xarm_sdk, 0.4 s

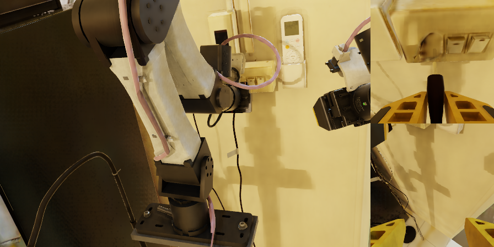R 226 -21 1377, 71 48 -51, 56 -83 0, 54. L 341 197 1356, 91 -1 -41, -2 -100 0, 15. Camera -403 -8 1687, 81 39 -44, 34 -92 -18
right.set_servo_cartesian([225.5, -20.6, 1376.5, 179.8, -59.4, 34.5])
right.set_gripper_position(483)
left.set_servo_cartesian([341.3, 196.5, 1356.4, -179.9, -65.9, -1.0])
left.set_gripper_position(137)

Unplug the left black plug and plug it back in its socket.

right.set_servo_cartesian([221.9, -20.7, 1372.3, 180.2, -58.5, 35.2])
right.set_gripper_position(489)
left.set_servo_cartesian([351.4, 196.5, 1372.5, -180.5, -69.0, -0.5])
left.set_gripper_position(0)
